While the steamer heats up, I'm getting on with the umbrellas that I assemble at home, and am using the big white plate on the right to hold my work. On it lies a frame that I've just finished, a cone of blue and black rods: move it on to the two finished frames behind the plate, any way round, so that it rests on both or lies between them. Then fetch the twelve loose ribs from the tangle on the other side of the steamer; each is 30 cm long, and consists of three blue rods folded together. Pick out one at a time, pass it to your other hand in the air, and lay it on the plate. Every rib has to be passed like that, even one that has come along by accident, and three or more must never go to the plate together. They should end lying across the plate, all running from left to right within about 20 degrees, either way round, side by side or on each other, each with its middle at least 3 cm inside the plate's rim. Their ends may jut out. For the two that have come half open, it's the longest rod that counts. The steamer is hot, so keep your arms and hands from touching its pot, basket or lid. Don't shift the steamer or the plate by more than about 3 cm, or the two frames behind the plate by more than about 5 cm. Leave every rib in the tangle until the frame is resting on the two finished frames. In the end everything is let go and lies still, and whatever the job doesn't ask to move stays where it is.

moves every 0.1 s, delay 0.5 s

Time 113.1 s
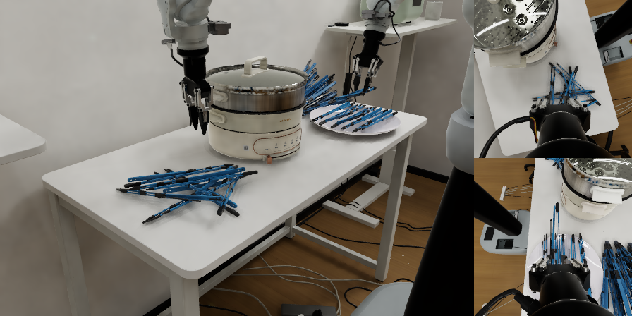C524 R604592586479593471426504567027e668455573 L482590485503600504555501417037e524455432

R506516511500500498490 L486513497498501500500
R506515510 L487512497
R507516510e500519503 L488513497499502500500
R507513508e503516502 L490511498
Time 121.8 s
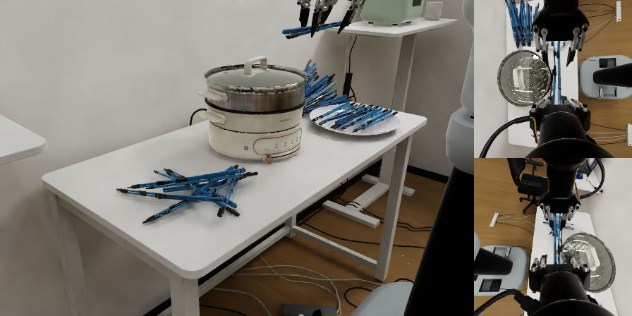C524 R562534523455585473426482565052e675432561 L547536507492598517573517434023e558410419

R500500500500500500460
R500500499500500500477
R500500499500500500482
R500500500500500500482
R500500500500500500482
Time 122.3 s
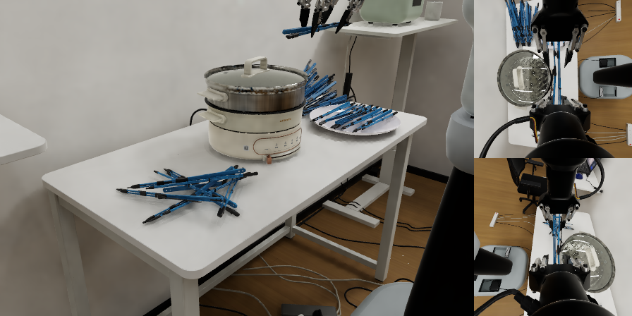C524 R562534523455585473427482565024e675432561 L547536507492598517573517434023e558410419

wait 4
R500504500 L500504500501500500519
R500508500 L500508500501500500519
R507518505 L494508491499502499517
R513525511499500499490 L486505483499503499506e499499491
R519527517 L479504481500502498500e497501487
R521524519 L477505481499502498500
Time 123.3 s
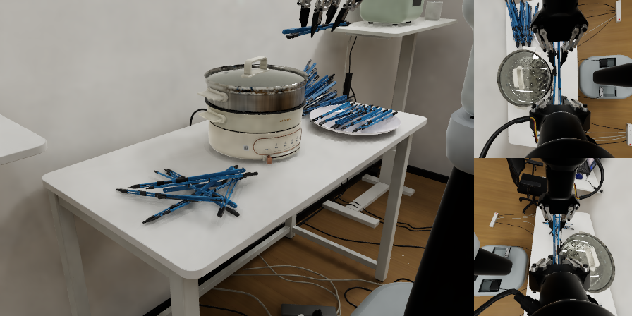C524 R562534523454585473427482566019e675432562 L547536507491598517573518435024e558410419

R524521520498500499490 L477510483499503499500
R526518521 L478513487500503499500
R526516523498501499490 L479517488499503498500
R525513523 L479519490499502498500
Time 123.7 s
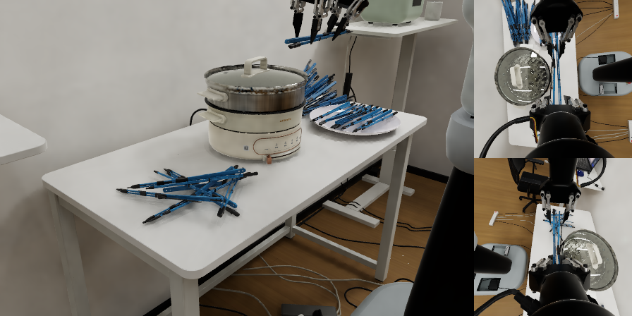C524 R565542527455585473426482565019e677435563 L543539502493598516571517431041e557410418

R524513524e530520505 L479520491500502498500e478516496
R524513525499502499490e530522505 L479520491500503498500e477517495
R523515525 L480521491499503498500
R522516526 L480521491499502498500
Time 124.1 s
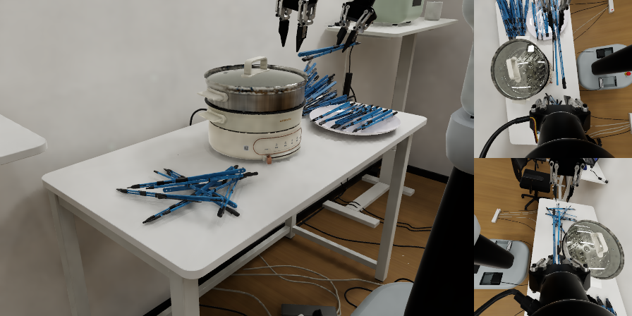C524 R575549535456585471425484565019e684440566 L534543497494599515567515427041e554413416

R520517526498501500490 L479521491499502498500
R519517526 L479520491499503498500
R519520527 L479520491499503498500
R519521527499501499490 L478521491500502498500
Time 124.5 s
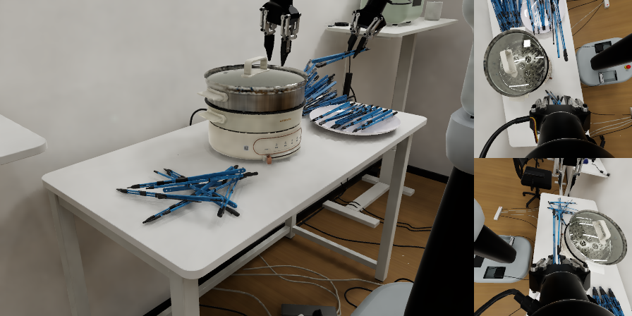C524 R583554543457585470425485565019e693446567 L527550494496599514563513424041e548417416

R519521527e511519503 L478521490500502498500e482519497
R518521527499501498490e510520503 L479521490499503498500
R516521526 L479521491499503498500
R515522527 L478521491499503499500
